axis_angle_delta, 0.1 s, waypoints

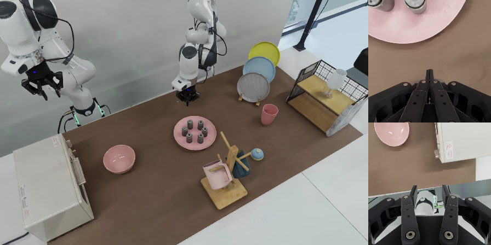R 318 -501 410, 0 0 -100, -16 -99 0, 44. L 343 87 82, -4 0 -100, -52 -85 2, 0. Camera 1169 -395 1100, -55 31 -78, 49 87 0

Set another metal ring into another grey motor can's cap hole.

right position: 0.0 0.0 0.0; rotation: -0.49 0.41 -0.77 0.2; gripper: 4.4
left position: -3.1 2.2 -1.0; rotation: 0.11 -0.95 0.28 1.7; gripper: 0.3
